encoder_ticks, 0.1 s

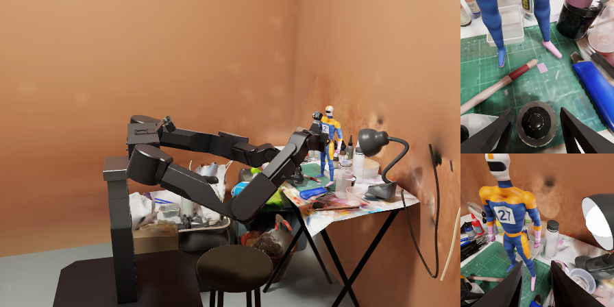R joints -68 24 23 -71 -54 17 55, 779 -169 218, 78 58 -23, 60 -80 1, 31. L joints 76 1 -78 75 55 66 -59, 722 -74 37, 77 -8 -64, -11 -99 -1, 52. Torso joints 221. Base. Camera 85 -1721 771, 19 92 -34, 98 -21 0
1277,2320,2309,1242,1433,2238,2670,31,2914,2060,1157,2898,2679,2795,1377,52,221,0,0,2048

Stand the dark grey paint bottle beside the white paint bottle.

1277,2320,2309,1242,1433,2238,2670,32,2915,2060,1156,2911,2674,2819,1355,53,221,0,0,2048
